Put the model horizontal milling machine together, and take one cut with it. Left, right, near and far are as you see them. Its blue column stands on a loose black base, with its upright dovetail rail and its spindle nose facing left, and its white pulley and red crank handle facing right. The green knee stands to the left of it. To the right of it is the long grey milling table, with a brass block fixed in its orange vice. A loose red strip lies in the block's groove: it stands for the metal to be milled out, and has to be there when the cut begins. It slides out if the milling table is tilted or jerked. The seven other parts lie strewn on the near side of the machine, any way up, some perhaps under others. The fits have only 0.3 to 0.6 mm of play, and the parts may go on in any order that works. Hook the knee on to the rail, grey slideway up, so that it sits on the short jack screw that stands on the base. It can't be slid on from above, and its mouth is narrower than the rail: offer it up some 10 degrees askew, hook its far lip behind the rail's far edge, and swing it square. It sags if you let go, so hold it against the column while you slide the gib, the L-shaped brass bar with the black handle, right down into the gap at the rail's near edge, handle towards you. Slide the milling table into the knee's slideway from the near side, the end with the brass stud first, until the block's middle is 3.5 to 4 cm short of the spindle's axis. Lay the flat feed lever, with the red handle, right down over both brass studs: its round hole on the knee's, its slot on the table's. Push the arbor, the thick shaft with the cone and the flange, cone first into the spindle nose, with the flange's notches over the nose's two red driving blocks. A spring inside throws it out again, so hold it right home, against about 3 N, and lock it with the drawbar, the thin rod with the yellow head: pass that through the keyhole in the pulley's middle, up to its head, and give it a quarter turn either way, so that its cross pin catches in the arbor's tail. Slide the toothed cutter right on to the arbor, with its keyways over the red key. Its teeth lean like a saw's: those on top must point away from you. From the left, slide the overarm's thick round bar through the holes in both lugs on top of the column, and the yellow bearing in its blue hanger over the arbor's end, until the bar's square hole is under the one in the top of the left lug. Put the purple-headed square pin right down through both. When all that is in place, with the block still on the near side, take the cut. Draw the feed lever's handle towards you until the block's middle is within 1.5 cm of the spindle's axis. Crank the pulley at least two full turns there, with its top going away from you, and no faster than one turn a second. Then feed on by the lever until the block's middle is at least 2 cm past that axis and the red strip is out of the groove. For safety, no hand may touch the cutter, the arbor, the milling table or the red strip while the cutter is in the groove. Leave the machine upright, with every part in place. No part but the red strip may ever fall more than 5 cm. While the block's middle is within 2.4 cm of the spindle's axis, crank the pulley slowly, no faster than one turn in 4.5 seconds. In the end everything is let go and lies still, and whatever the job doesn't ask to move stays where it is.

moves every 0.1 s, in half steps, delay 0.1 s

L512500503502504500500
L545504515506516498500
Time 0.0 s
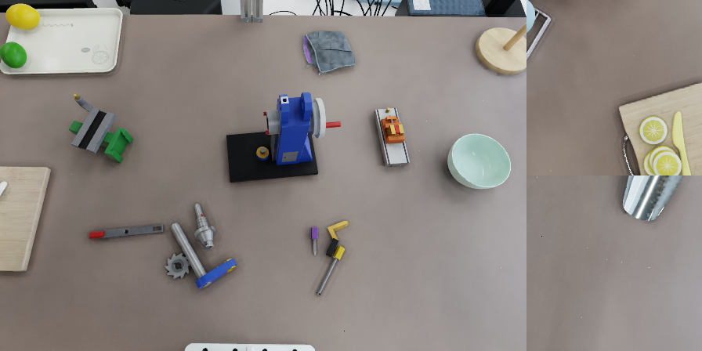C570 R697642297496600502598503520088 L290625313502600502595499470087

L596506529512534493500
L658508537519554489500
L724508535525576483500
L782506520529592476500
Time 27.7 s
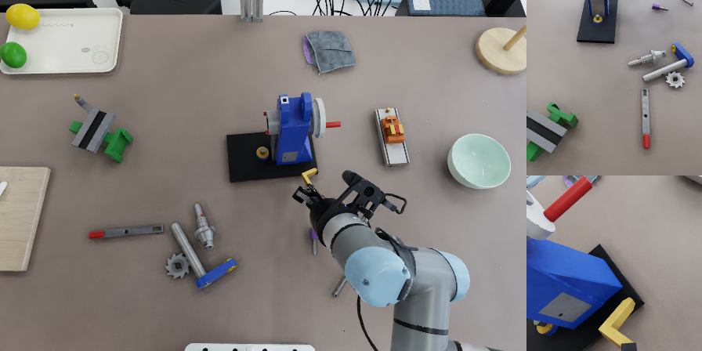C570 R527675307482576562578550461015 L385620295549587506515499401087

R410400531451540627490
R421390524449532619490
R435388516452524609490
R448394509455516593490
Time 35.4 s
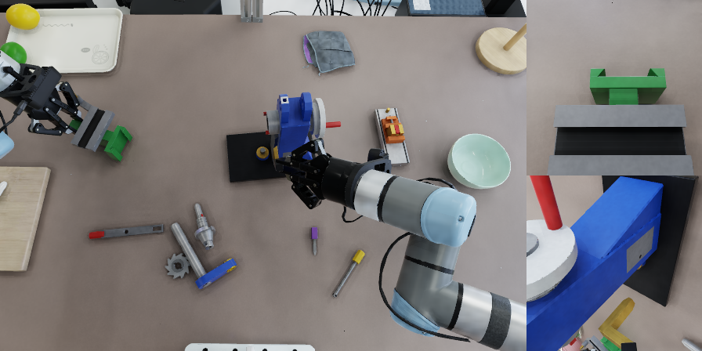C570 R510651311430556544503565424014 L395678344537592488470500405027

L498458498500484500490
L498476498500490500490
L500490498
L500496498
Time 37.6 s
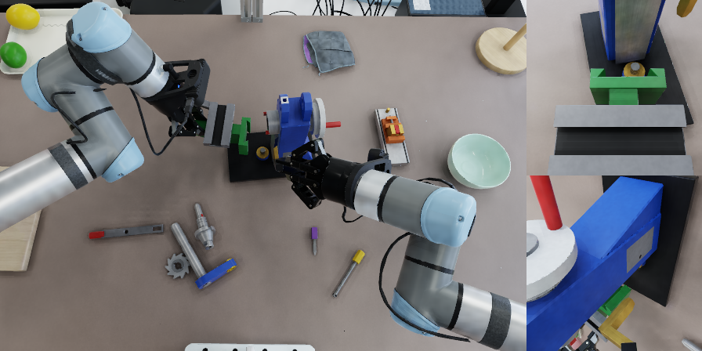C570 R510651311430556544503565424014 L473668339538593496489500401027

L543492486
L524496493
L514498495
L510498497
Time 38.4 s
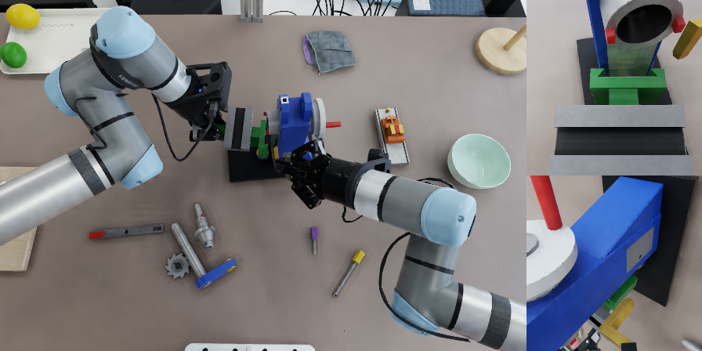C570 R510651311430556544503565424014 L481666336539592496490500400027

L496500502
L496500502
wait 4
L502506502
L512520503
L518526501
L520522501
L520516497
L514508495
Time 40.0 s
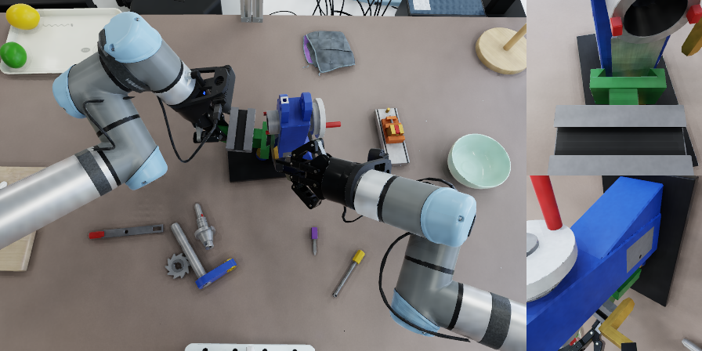C570 R510651311430556544503565424014 L482670337538592496490500400027

hold
hold
hold
hold
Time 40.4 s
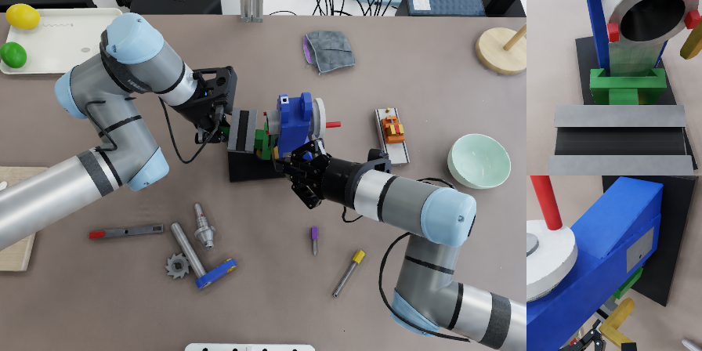C570 R510651311430556544503565424014 L483670337539592496490500400027

hold
L500500500
L502502498500502498490
L502502496
L504502492
L503500490500500500490
L503500488
L503500488
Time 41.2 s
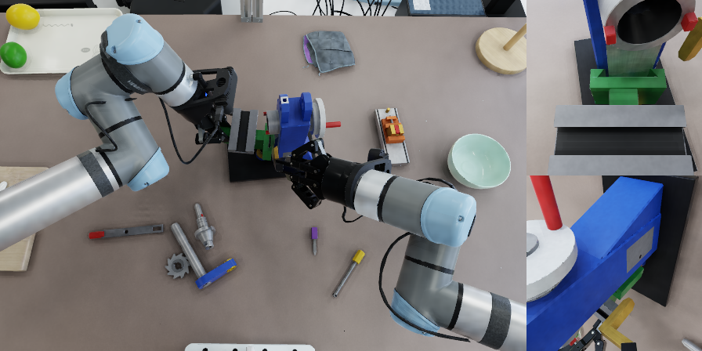C570 R510651311430556544503565424014 L484670336539592496490500401027

L501502488500496500490
L501502488500494500490
L501504488500492500490
L501502488500492500490
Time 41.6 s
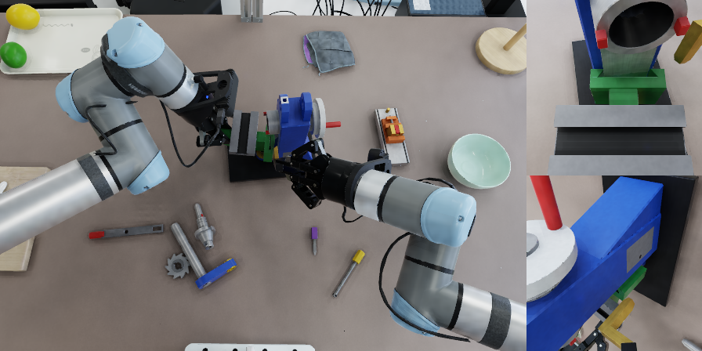C570 R510651311430556544503565424014 L484670335539592497491500400027

L503502488500492500490
L503502486500492500490
L503502486500490500490
L503502486500490500490
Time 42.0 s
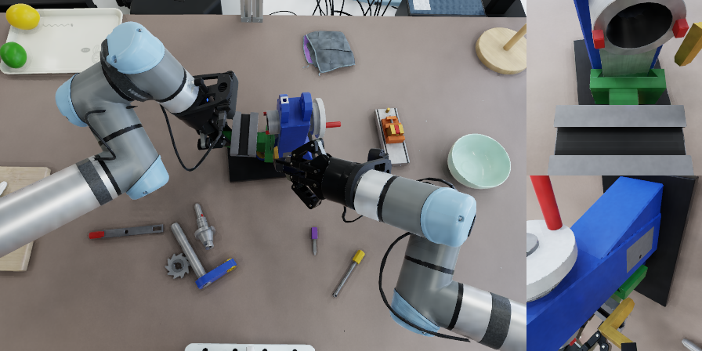C570 R510651311430556544503565424014 L484670334539592498495500400027

L503500486500490500490
L503500488500492500490
L503500488500492500490
L503500490500492500490
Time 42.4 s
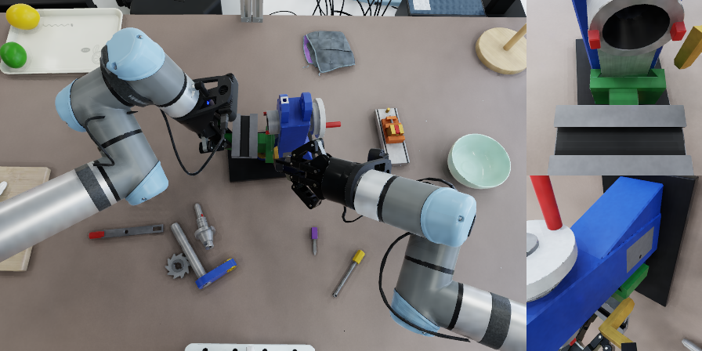C570 R510651311430556544503565424014 L484670333539592500499500400027

L503500490500492498490
L503500490500492498490
L503500490500492498490
L503500490500494500490
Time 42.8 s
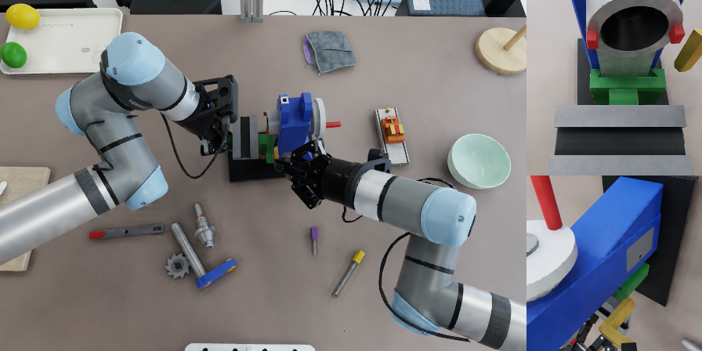C570 R510651311430556544503565424014 L485670332539592501502500400027

L503500490500494500490
L501500490500494500490
L501500490498492500490
L503502490498492500490
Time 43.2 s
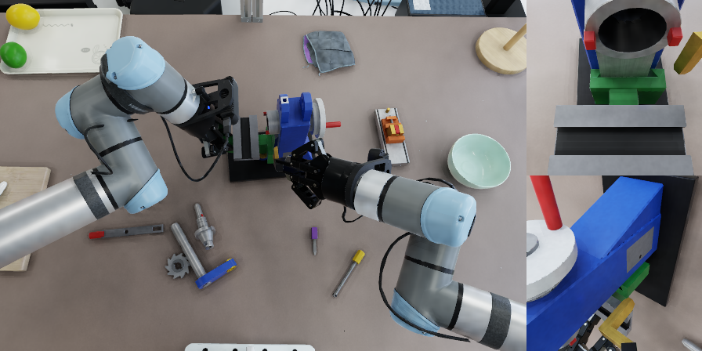C570 R510651311430556544503565424014 L485670331539592502505500400027

L504502492498494500490
L504504492500494500490
L504502494
L502502496
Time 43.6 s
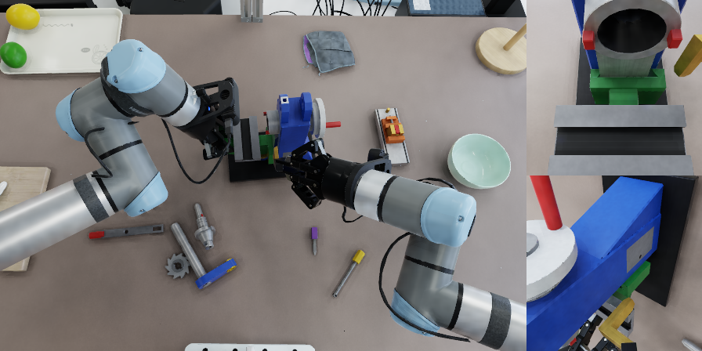C570 R510651311430556544503565424014 L485670330539592503508500400027

L502502496
hold
hold
hold
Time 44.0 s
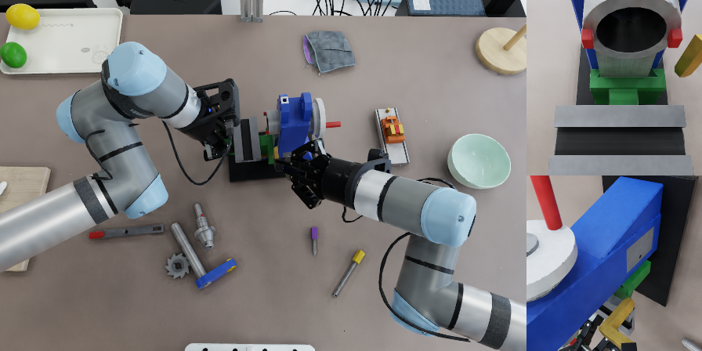C570 R510651311430556544503564424014 L485670330539592504509500400027

R500500506
R501500510
R501500514
R501498518
R503498520
R503498520
R503498518
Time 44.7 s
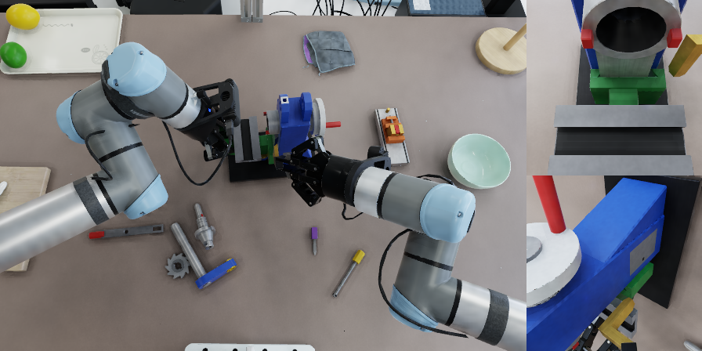C570 R510651313430556544503564424014 L485670330539592504509500400027

R503498514
R501498512
R501498512
R501498512
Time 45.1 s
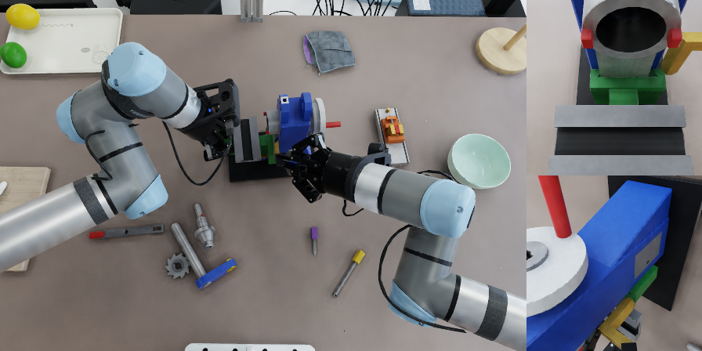C570 R510651314430556544503564424014 L485670330539592504509500400027

R503498512
R503498512
R503500512
R503500510
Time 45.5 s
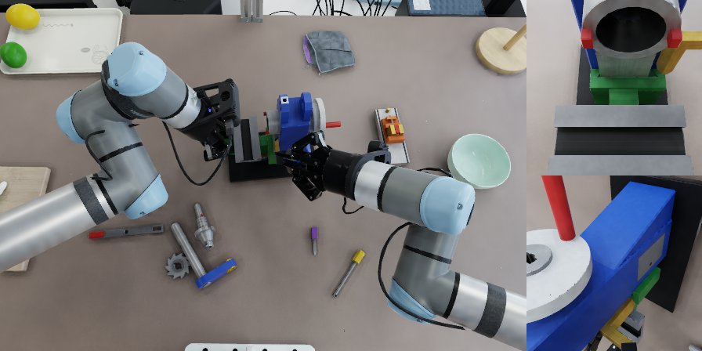C570 R510651315430556544503564424014 L485670330539592504509500400027

R501500510
R501502510
R501502510
R500504508
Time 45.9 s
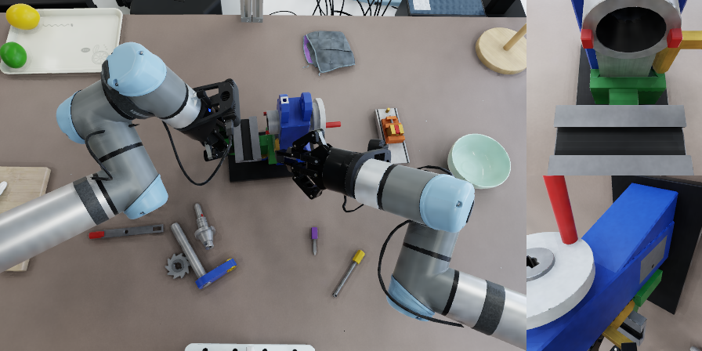C570 R511651316430556544503564424014 L485670330539592504509500400027

R502504508
R502504508
R502502508
R500502506
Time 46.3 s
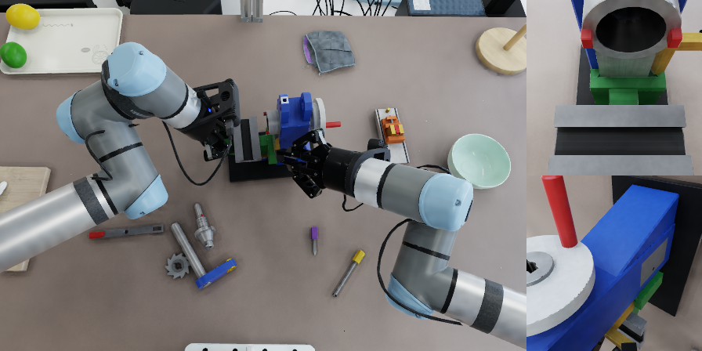C570 R511652317430556544503564424014 L485670330539592504509500400027

R500500506
R500498504
hold
hold
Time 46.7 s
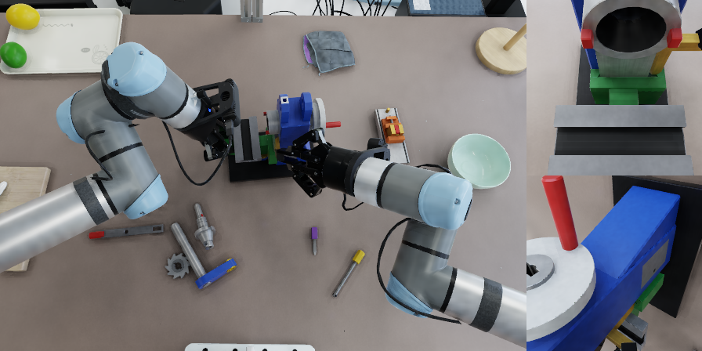C570 R511652317430556544503564424014 L485670330539592504509500400027

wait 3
R500502500
R500504500
R500506500
R500508500
R500508500
R500510500
R500510500
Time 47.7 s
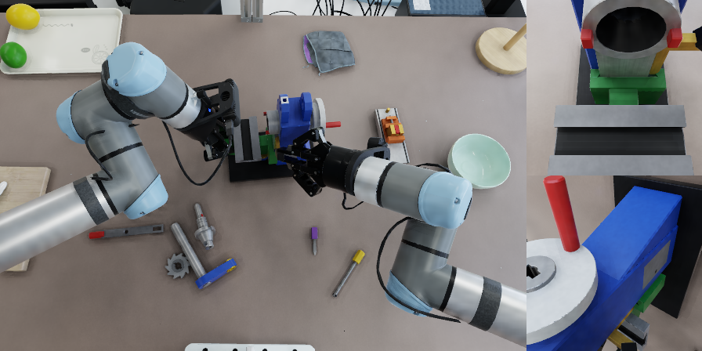C570 R511652318430556544503565424014 L485670330539592504509500400027

R500510500
R500510500
R500508500
R500506500
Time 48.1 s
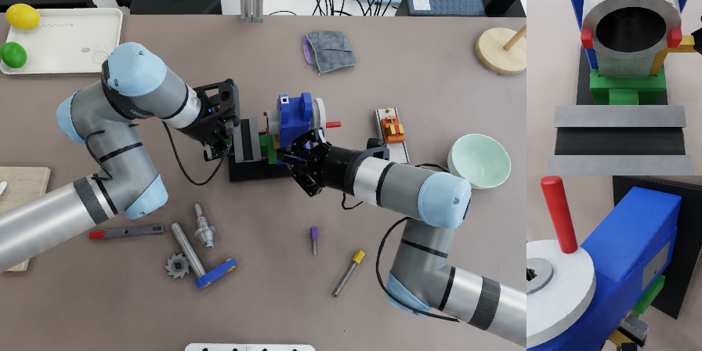C570 R511653318430555544503565424014 L485670330539592504509500400027

R500506498
R500506500
R500506500
R500504500
R500504500
R500504498
R500504498
R500504498
R500504498
R500504498
R502506498
R502508498
R502508498
R502508498
R502508498
R502508498
R502506498
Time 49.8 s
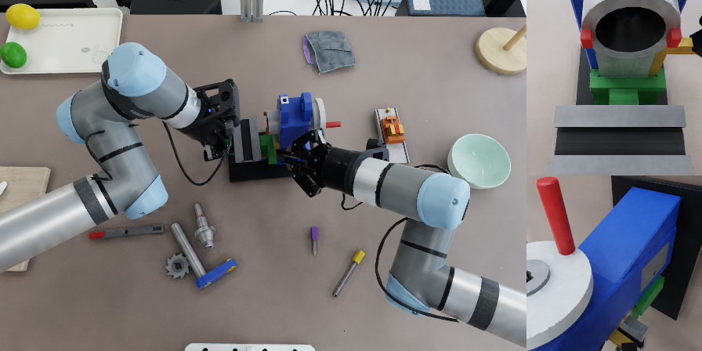C570 R511653318430555544503565424014 L485670330539592504509500400027

R502506500
R500504500
R500504500
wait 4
R500508500
R500514500
R500518500
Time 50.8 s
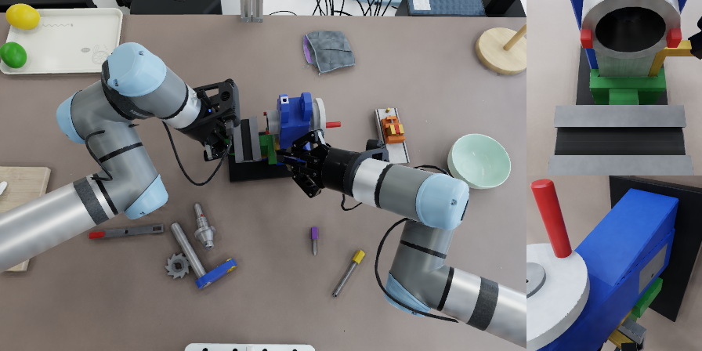C570 R511654318430556544503564424014 L485670330539592504509500400027

R500520500
R500522500
R500520500
R500518500
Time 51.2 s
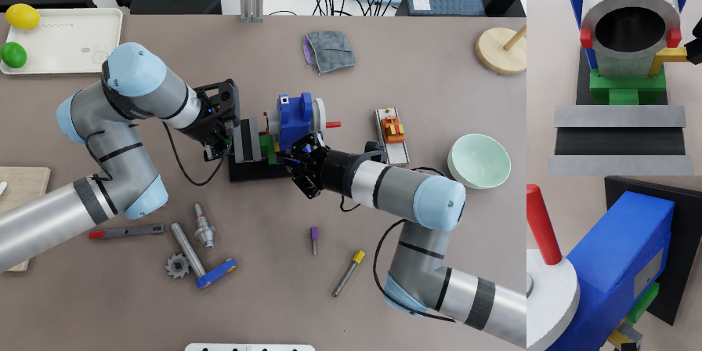C570 R511656318430556544503564424014 L485670330539592504509500400027

R500518500
R500516500
R500516500
R500512500
